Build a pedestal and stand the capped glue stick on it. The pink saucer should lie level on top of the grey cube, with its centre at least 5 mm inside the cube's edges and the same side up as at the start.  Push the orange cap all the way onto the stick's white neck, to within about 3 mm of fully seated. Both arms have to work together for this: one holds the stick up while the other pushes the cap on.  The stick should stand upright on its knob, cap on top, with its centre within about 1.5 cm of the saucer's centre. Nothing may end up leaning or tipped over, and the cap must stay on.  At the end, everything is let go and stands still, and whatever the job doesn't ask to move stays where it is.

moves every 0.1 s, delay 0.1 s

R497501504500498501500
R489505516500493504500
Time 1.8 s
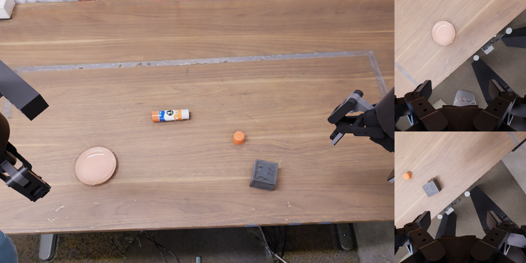C563 R560610297498600498576500435085 L435608293498600502576502435085

R476511534501486508500
R457520554502477513500
R436530572502468518500
R412542586503461522500
R425536569502467518500
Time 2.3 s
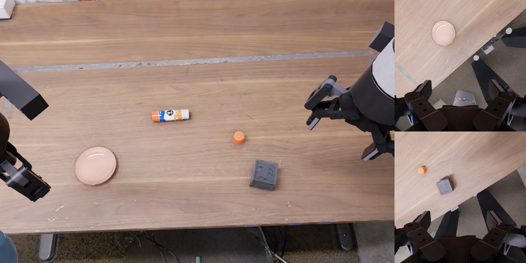C563 R551614309489599498585509448085 L435608293498600502576502435085

R406546572502463521500
R386558570503460524500
R405549554502468519500
R384561552502464523500
R412547534502473517500
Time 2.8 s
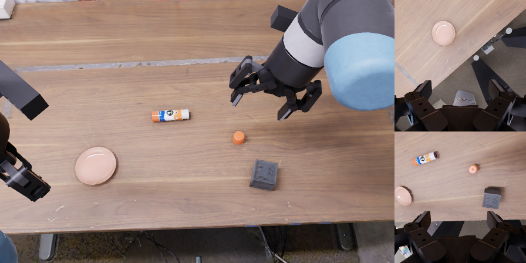C563 R523628330469595492594530484085 L435608293498600502576502435085

R392560531502469520500
R374573523502465523500
R396561516501472519500
R384571507501470521500
R382574496501471521500
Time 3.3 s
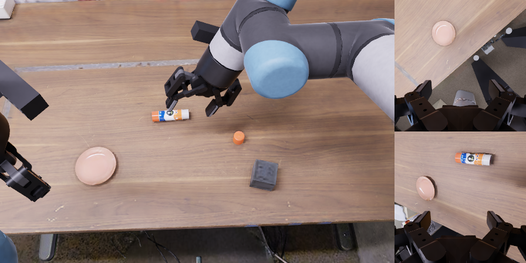C563 R490646339454587481586549515085 L435608293498600502576502435085

R407559494501477516500
R409560487501478516500
R421554484500481514500
R436545484500485512500
R455532487500489509500
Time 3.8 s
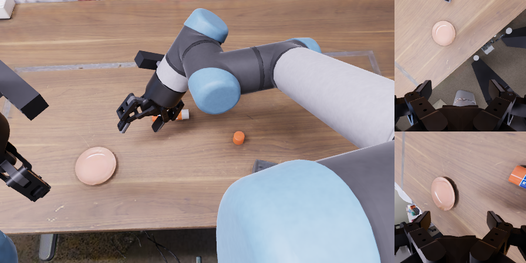C563 R462664337446578469570563535085 L435608293498600502576502435085

R472520491500493505500
R485512494500496503500
R493506496
R496504498
R498503498
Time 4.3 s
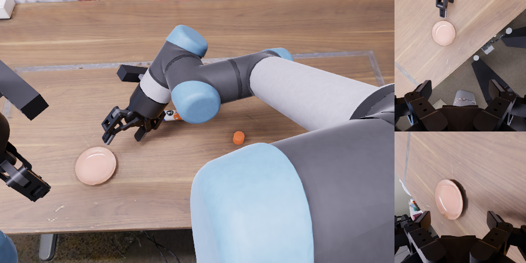C563 R453670334444575465563566540085 L435608293498600502576502435085

R499502499
hold
hold
hold
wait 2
R499501499500501500460
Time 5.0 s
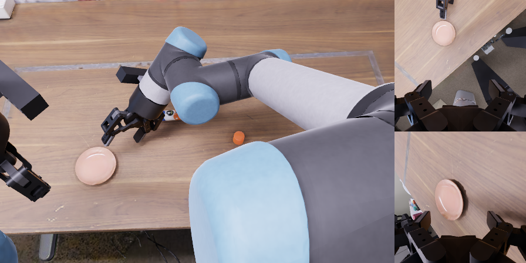C563 R453671334443574465563567540085 L435608293498600502576502435085

R498503499500501500460
R496507498500501500460
R494510497
R493512496499500500460
R493513495499500500460
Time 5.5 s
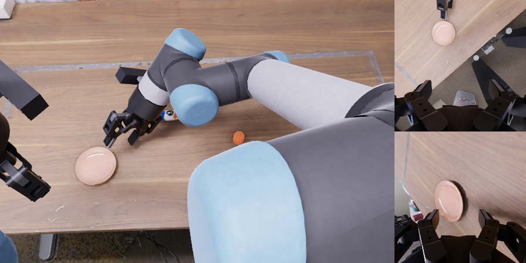C563 R452672334443574465563567540053 L435608293498600502576502435085

R493513495499500500474
R494512495500500500475
R494511496500500500481
R495510496500500500493
R496508496
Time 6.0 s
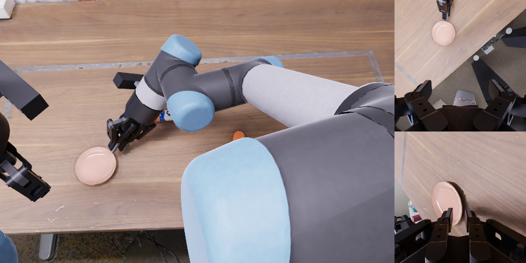C563 R450675333443574465563567540020 L435608293498600502576502435085

R496507496
R496507496
R496506496
R496506496
R497506496
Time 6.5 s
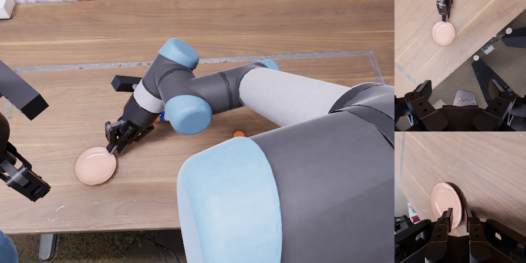C563 R448677333443574465563567540020 L435608293498600502576502435085

R497505496
R497505496
R497505496
R497505496
R498504496
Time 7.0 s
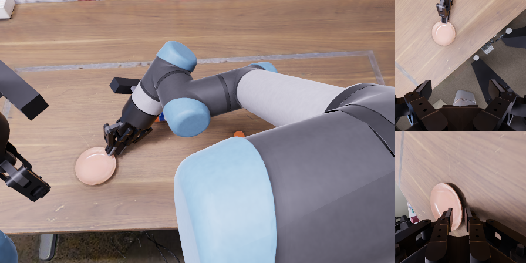C563 R447678332443574465563567540020 L435608293498600502576502435085

R498504496
R498503496
R498503496
R497503496
R497503496
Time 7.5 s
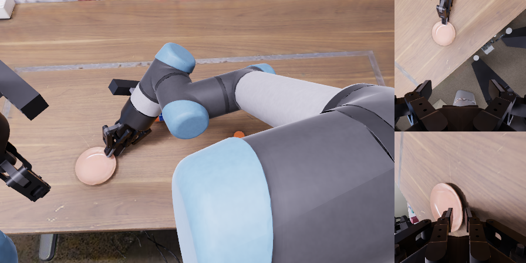C563 R447678331443574465563567540020 L435608293498600502576502435085

R497503496
R497503496
R498502496
R499502497
R500502497
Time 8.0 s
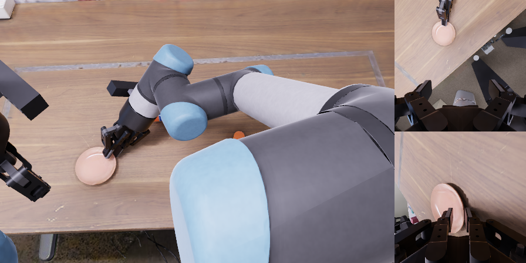C563 R446679331443574465563567540020 L435608293498600502576502435085

R500502498
R500502498
R500501498
hold
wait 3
R500499501500500500480
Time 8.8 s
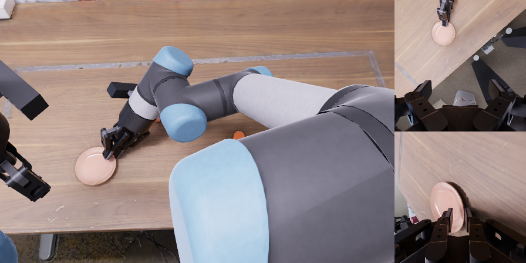C563 R446679330443574465563567539020 L435608293498600502576502435085

R500499501500500500480
R500499501500500500480
hold
R500499501500500500489
hold
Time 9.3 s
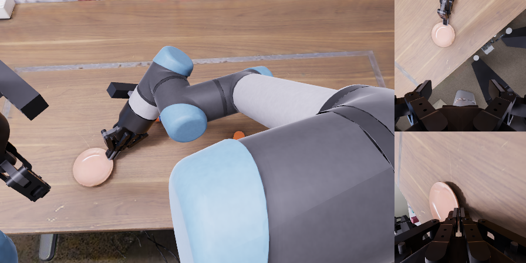C563 R446679330443574465563567539003 L435608293498600502576502435085

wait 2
R500492501
R500485500
R512473499500500501497
R523462498499500502497
R540455496498500504497
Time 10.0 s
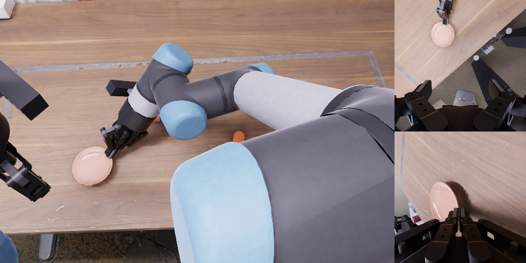C563 R446676330443574464563567539003 L435608293498600502576502435085

R553451494497500506497
R557454493496500507497
R557457492496500507497
R547466493497500506497
R537474494498500504497
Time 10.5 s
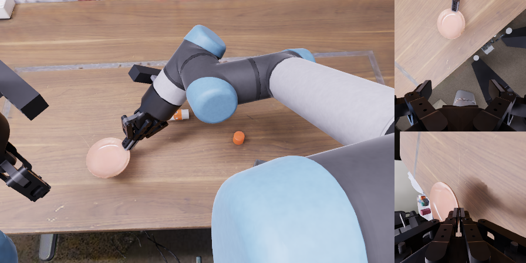C563 R460663329439570462559572537003 L435608293498600502576502435085

R524483495498500503497
R515490497
R508494498
R504497498
R503498499
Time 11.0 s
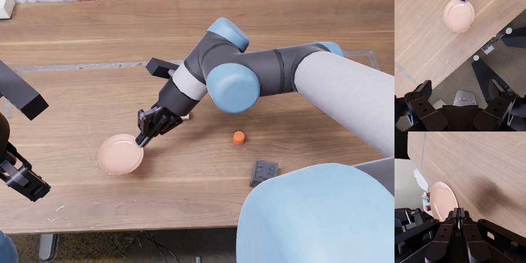C563 R468658328437567460557574536003 L435608293498600502576502435085

R502499499
hold
hold
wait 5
R511502503501500499497
R543506509502501498497
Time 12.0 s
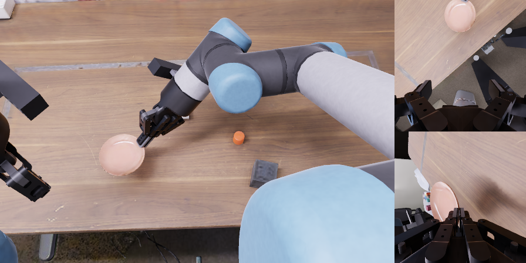C563 R468658328437567460557574535003 L435608293498600502576502435085

R589511514502501497497
R637514512502501496497
R621512508501501497497
R645512496
R608508493
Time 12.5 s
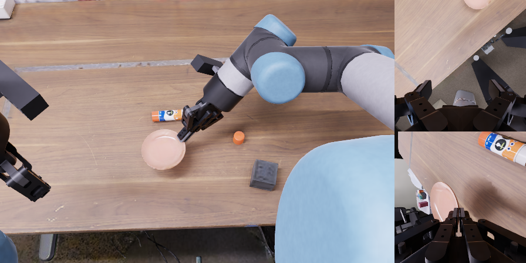C563 R494661332439569463559572536003 L435608293498600502576502435085

R626507480
R632505467499499501497
R606503470
R600501464499499502497
R576500468499499503497
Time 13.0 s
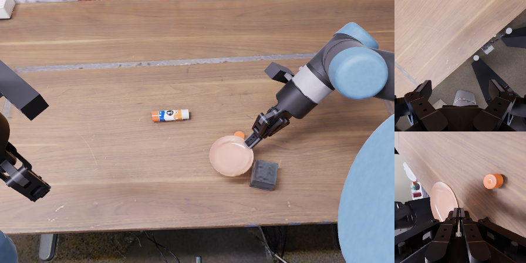C563 R531663328439570462559572536003 L435608293498600501576502435085

R553499476
R533499483
R518499490
R509500495
R504500497
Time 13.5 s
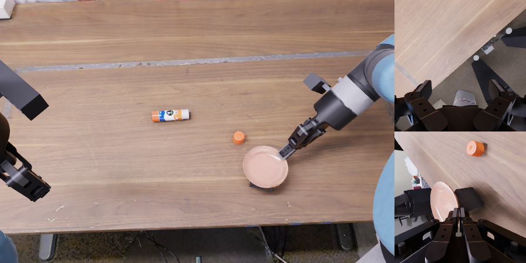C563 R547662321437568462558573536003 L435608293498600501576502435085

R502500498
hold
hold
hold
hold
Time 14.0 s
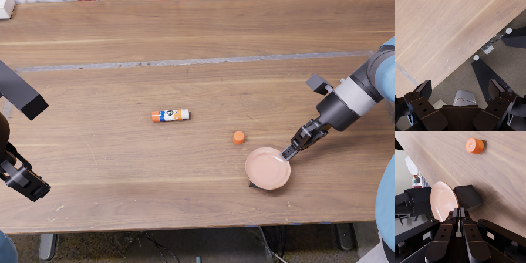C563 R548663321437568461557574536003 L435608293498600501576502435085

hold
R499502501
R499504500
R499504500
R499505500
R499506500
R499506500
R499507500
R499507500
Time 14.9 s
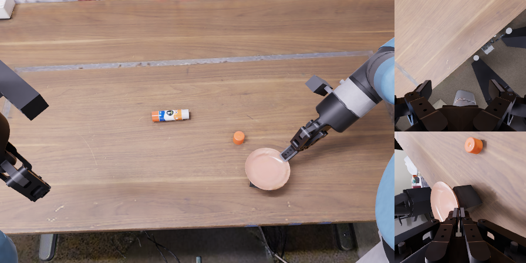C563 R548663321438568462558573536003 L435608293498600501576502435085

R499507500
R499506500
R499506499
R499506499
R499506499
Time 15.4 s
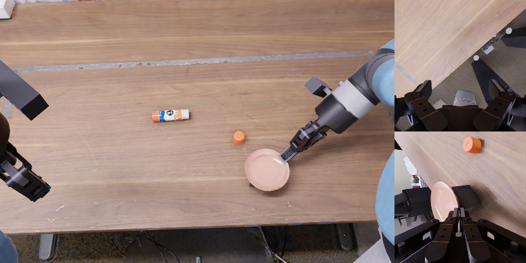C563 R548665321438568462558573536003 L435608293498600501576502435085

R499506500
R499506500
R499507500
R499507500
R499506500
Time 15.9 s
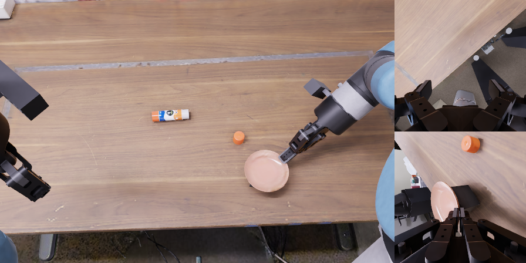C563 R547666321438568462558573536003 L435608293498600501576502435085

R499504500
R499503500
R499503500
R499502500
hold
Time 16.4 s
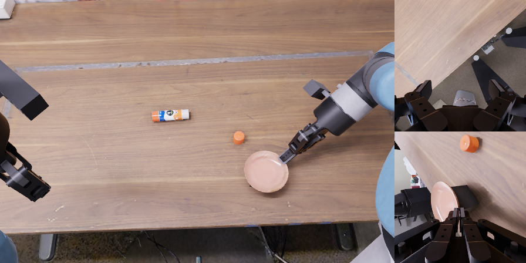C563 R547667321437568461557573536003 L435608293498600501576502435085

hold
hold
R500500500500500500540
R500500500500500500540
R500500500500500499540
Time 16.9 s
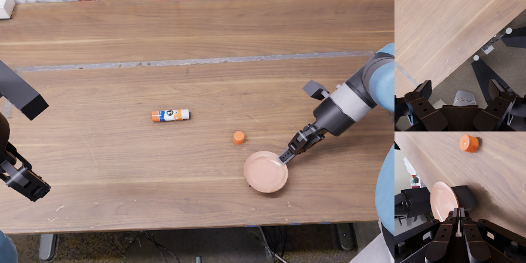C563 R547667320437568461557574536003 L435608293498600501576502435085

R500500500500500499540
R502497501500500500540
R504495502500500500526
R510489506500500500511
R516483510500500500509
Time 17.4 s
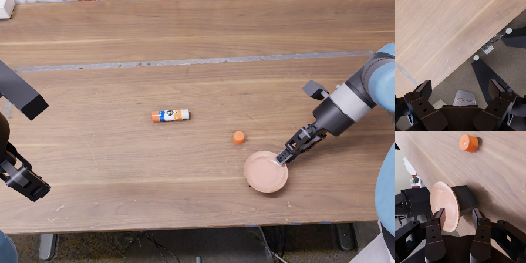C563 R547667320437568461558574536045 L435608293498600501576502435085

R523476514
R529470517
R530469518
R530469518
R525474515
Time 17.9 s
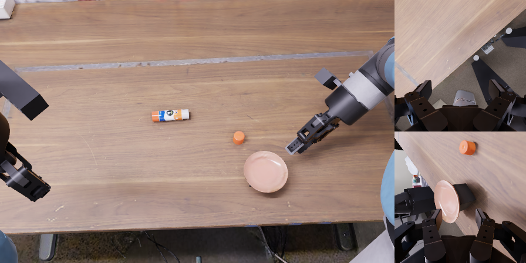C563 R553661324437567461558574535052 L435608293498600501576502435085

R520480512
R514486508
R509491505
R506495503
R504497502
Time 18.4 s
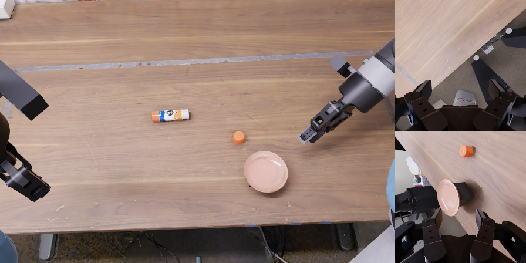C563 R558655327438568461558574535052 L435608293498600501576502435085

R503498502
R502498501
R502499501
hold
hold
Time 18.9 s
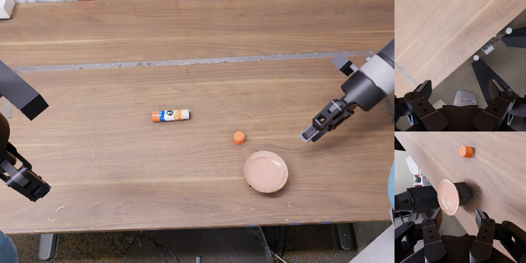C563 R559655328438568461558574536052 L435608293498600501576502435085

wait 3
R498502500500499499500
R494507501501498495500
R487515504502496490500
R480524506503495483500
R472531510505493477500
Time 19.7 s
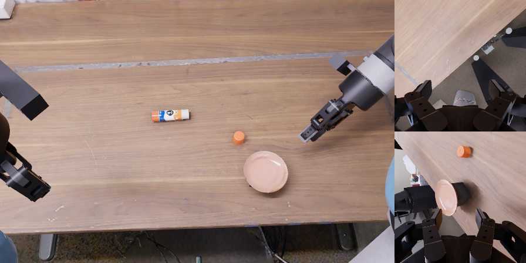C563 R558656328441570461560571537052 L435608293498600501576502435085

R465535514508493472500
R459536517512494468500
R453534521515495466500
R449529523519497466500
R446522524522499468500
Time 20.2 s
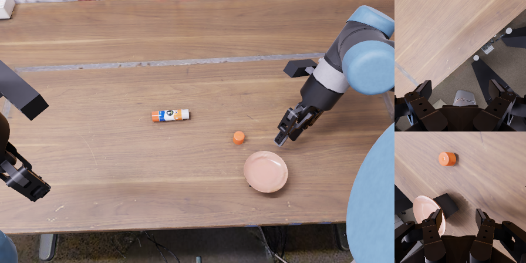C563 R548667333466587465574548547052 L435608293498600501576502435085

R444515523524501471500
R445508521525502475500
R449503518524503480500
R456499513521503485500
R466497509517503490500
